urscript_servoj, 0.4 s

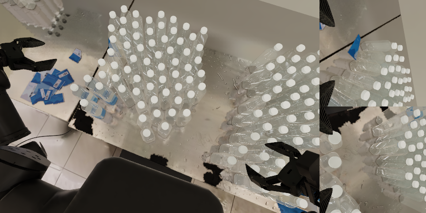R joints 31 -34 -33 -150 9 51 87, 277 -282 242, 29 54 -79, 88 -47 0, 95. L joints 2 27 53 -100 -16 33 -93, 379 543 231, 70 -42 -58, -49 -87 4, 95. Camera 162 7 864, 24 9 -97, 36 -93 0
servoj([0.5416, -0.5939, -0.5839, -2.6095, 0.1556, 0.8842, 1.5190]) # right
rq_move(0) # right
servoj([0.0262, 0.4744, 0.9198, -1.7464, -0.2846, 0.5691, -1.6297]) # left
rq_move(0) # left

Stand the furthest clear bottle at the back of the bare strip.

servoj([0.5530, -0.5757, -0.5513, -2.5675, 0.1622, 0.8254, 1.4851]) # right
rq_move(146) # right
